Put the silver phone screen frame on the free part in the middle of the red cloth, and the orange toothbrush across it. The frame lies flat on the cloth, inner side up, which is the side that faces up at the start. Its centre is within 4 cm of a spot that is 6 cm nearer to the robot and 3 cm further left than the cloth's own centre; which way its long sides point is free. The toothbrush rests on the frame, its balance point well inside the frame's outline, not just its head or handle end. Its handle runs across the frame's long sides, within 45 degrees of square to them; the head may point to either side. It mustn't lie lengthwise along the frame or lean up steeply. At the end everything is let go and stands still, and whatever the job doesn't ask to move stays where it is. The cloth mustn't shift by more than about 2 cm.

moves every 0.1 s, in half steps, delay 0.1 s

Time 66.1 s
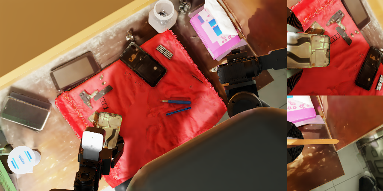C581 R574717313532588535526527407010e605648231 L472716258512583554598500478071e459643146

L606510539500540500490
L602522531500534500490
L572538519500520500490
L545544515500506500490
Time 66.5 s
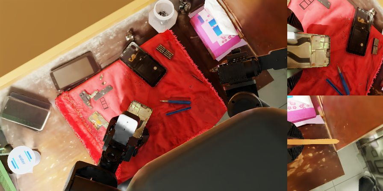C581 R574717313532588535526527407010e605648231 L493720266526583550589500454071e454650159

L519542508
L512530508
L501516506
L501504503
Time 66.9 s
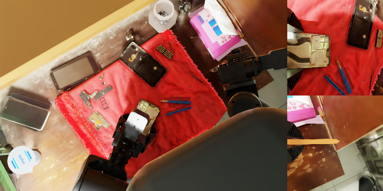C581 R574717313532588535526527407010e605648231 L496726267526583549589500454071e456651162

hold
hold
R480488487500494500490 L502502501500502500516
R461476476500486500490 L502502501500502500516
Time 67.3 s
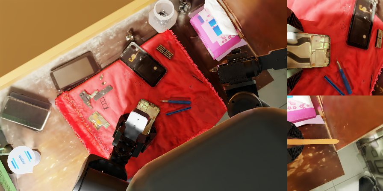C581 R573716313532588536527528408010e606647231 L496726267526583549589500454072e456651162

R444476465499468504490 L500500500500500500514
R441478463499454504490 L500500500500500500507
R440484460499450504490 L496476495
R441488463499450504490 L492452490
